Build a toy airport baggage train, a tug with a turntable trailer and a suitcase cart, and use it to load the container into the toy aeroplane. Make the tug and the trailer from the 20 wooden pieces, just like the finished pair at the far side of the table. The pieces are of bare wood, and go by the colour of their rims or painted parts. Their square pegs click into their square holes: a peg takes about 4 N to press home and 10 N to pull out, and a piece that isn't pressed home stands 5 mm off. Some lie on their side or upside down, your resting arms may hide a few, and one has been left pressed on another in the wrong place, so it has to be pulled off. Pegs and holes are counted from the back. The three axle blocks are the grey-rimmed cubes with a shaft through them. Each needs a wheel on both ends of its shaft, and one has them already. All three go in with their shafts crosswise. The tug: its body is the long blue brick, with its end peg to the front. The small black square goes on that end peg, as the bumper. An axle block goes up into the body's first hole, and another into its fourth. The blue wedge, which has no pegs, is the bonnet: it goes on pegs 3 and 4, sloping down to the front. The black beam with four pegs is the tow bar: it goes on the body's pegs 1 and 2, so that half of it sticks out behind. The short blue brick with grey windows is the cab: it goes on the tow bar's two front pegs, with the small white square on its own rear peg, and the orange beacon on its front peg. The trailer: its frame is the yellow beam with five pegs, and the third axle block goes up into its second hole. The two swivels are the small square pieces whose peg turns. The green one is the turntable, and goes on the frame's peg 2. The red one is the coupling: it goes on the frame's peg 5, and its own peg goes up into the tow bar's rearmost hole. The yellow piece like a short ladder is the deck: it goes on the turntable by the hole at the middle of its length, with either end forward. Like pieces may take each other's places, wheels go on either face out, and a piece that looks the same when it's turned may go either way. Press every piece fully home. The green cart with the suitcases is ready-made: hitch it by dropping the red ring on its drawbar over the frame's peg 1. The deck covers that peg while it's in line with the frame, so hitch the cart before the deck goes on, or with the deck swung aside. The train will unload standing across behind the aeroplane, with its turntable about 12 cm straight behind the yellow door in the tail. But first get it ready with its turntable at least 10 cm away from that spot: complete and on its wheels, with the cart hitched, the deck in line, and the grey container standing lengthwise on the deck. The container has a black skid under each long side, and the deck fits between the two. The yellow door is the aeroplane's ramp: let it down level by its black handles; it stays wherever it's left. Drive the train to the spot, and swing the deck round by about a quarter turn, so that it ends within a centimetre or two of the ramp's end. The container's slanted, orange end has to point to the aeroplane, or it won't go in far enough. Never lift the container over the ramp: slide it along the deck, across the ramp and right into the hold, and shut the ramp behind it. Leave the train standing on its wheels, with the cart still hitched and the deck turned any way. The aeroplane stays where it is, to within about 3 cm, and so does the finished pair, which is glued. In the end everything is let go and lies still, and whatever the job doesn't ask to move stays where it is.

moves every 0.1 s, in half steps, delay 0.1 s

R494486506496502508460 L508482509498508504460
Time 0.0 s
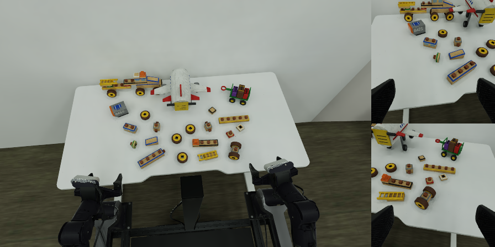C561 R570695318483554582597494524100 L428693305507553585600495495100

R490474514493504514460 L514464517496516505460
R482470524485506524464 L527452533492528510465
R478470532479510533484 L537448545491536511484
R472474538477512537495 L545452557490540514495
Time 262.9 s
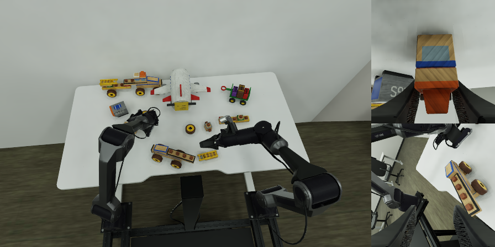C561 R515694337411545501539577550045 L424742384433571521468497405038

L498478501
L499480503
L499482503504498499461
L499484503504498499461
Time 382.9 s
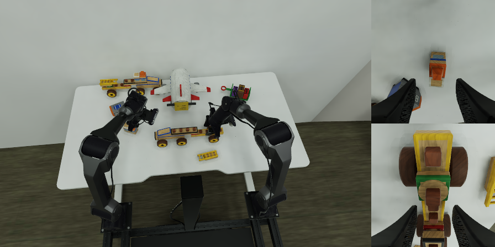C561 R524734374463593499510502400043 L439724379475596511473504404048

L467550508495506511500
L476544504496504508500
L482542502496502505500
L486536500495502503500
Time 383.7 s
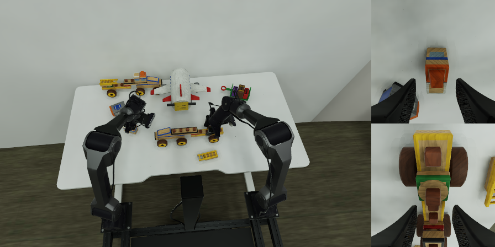C561 R524734374463593499510502400043 L433734381469595509471499404048

L489526498
L491522497
L494518494
L495516496
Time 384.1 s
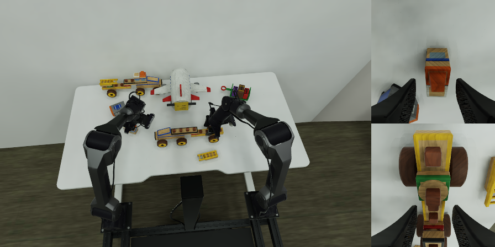C561 R524734374463593499510502400043 L432736382469595509471499404048

L495514496
L495514496
L497512495
L498508497
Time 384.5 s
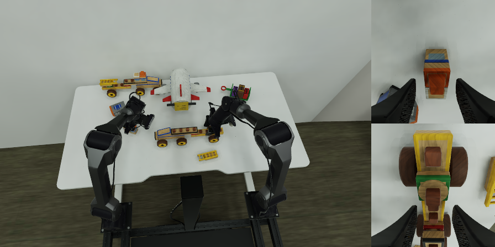C561 R524734374463593499510502400043 L432737381468595508470499405048

hold
hold
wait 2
L494514502
L491528504
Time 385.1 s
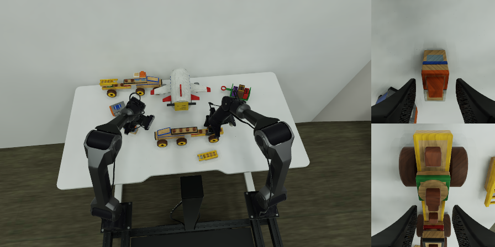C561 R524734374463593499510502400043 L431738381468594508470498405048

L488534503
L492526503
L495520503
L495516503
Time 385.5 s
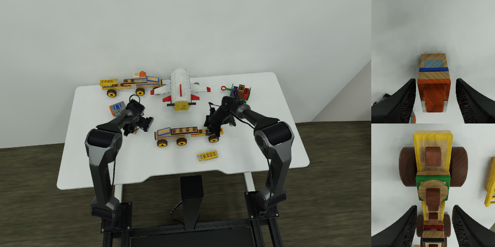C561 R524734374463593499510502400043 L429743381468594508469497405048

L495516503
L494516502501498502500
L494516502
L494516502
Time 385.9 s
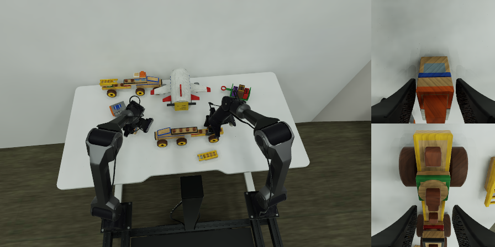C561 R524734374463593499510502400043 L429746382468594508469497405048

L497512502
L498506501
hold
hold
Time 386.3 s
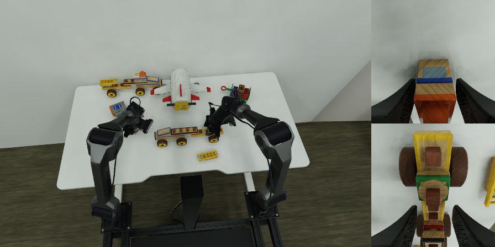C561 R524734374463593499510502400043 L428748382467594508469497405048

hold
L500500500500498500460
L500500500500500500460
L500500500500500500466
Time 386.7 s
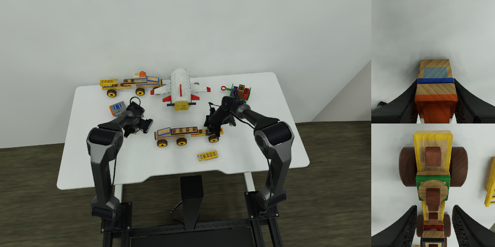C561 R524734374463593499510502400043 L428748382467594508469498405033

L500500500500500500470
L500500500500500500470
L500500500500500500470
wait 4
L503468498502498499490
L507438496
L512422497508482494490
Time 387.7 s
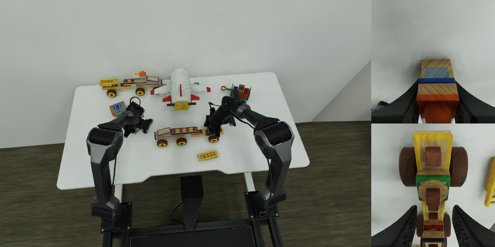C561 R524734374463593499510502400043 L428747382467594508470498405031

L518416498515468490490
L526430500519458485490
L532442498518456483490
L535452498518454483490
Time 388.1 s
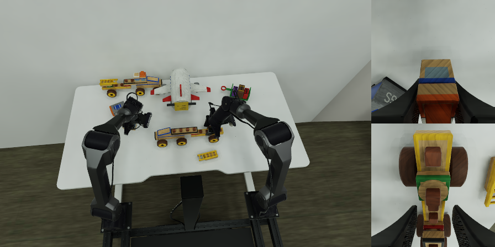C561 R524734374463593499510502400043 L429737382469595509486505401031

L533456500518454483490
L533460500517454482490
L533462500517454482490
L535462498516454480490
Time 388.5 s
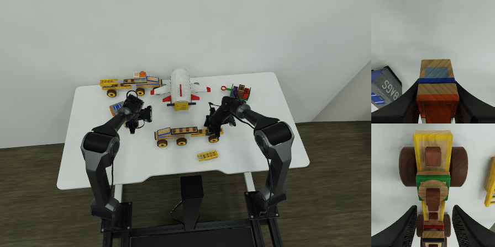C561 R524734374463593499510502400043 L433732381474596510512513402031

L536464500516454480490
L536464500514452481490
L536466500514452481490
L538466499514452481490
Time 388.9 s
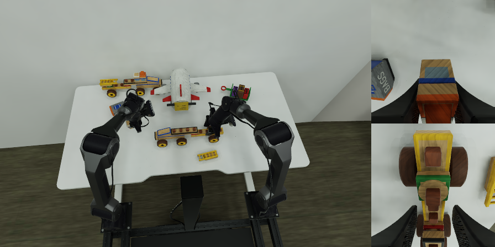C561 R524734374463593499510502400043 L438730381479597511538518409031

L538466499513454480490
L538466499513454480490
L538468499511454481490
L538468499510452479490
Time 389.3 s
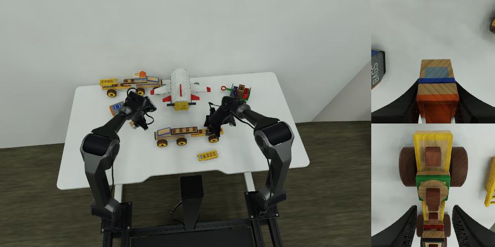C561 R524734374463593499510502400043 L442727381485598512562519424031

L539468498510452479490
L538468496510452479490
L539468498510454479490
L539468498507454478490
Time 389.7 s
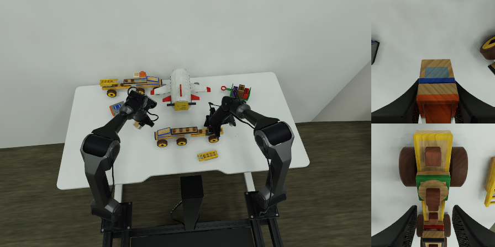C561 R524734374463593499510502400043 L446726380490599512582515444031

L539468498507454478490
L539468498506452479490
L541468497506452479490
L541468497506452479490
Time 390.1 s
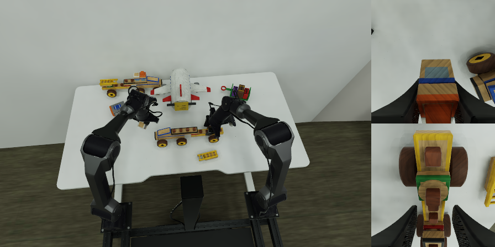C561 R524734374463593499510502400043 L451724380496599513595508468031

L541470497505454478490
L541470497505454478490
L541470497503454479490
L541468497503454479490
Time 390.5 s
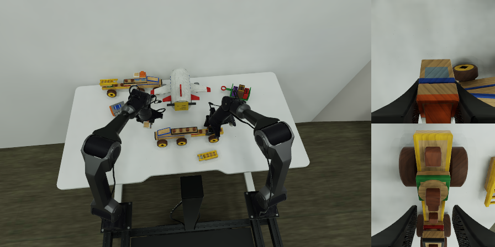C561 R524734374463593499510502400043 L455722380501599513600500495031

L540468495500452478490
L540470495500452478490
L540470495500454478490
L542470494500454478490
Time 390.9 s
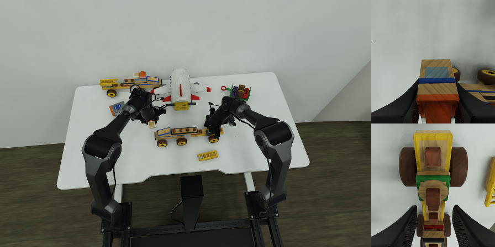C561 R524734374463593499510502400043 L460721379506599513597491522031

L542470494498454479490
L543468496497454478490
L543468496497454478490
L543470493496454479490
